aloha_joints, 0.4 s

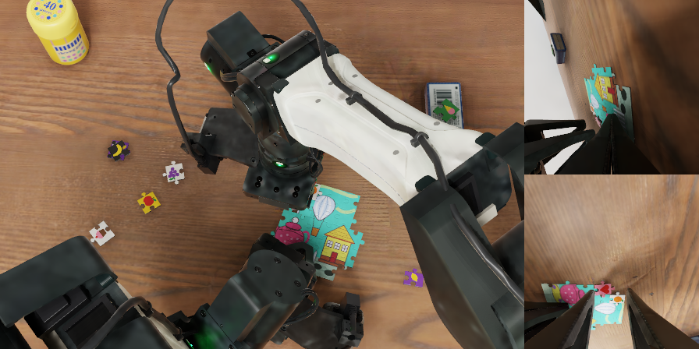R joints 39 131 101 -56 0 -37, 349 37 30, 5 3 -100, 97 -23 4, 35. L joints -48 106 21 48 -16 79, 275 16 12, 71 -37 -59, -51 29 -81, 0. Camera 5 1 850, 39 7 -92, 6 -100 -5
[-0.829, 1.856, 0.358, 0.830, -0.281, 1.375, 0.00, 0.688, 2.291, 1.763, -0.985, 0.009, -0.654, 0.39]

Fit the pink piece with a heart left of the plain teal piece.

[-0.827, 1.881, 0.339, 0.778, -0.254, 1.374, 0.00, 0.688, 2.287, 1.762, -0.982, 0.009, -0.651, 0.34]
